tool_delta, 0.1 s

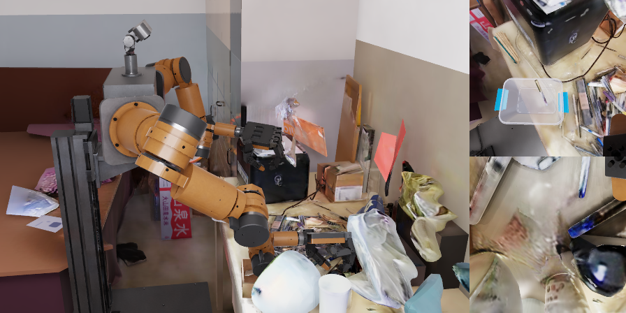R 359 960 1475, 12 97 -21, -88 21 43, 35, tips -96 -77 145, -93 -111 148, -72 -127 137, -37 -90 43, -19 -109 34. L 136 717 1837, 5 100 8, 93 -7 35, 32, tips -98 79 145, -92 110 149, -66 125 146, -37 90 42, -18 109 36. Camera 984, 0 34 94, 100 0 0

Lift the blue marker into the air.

R499501505500500500499t500500500i499499500m499500497r500500500l500500500 L494522481510477512499t500500500i499501500m500500500r500500500l500500500
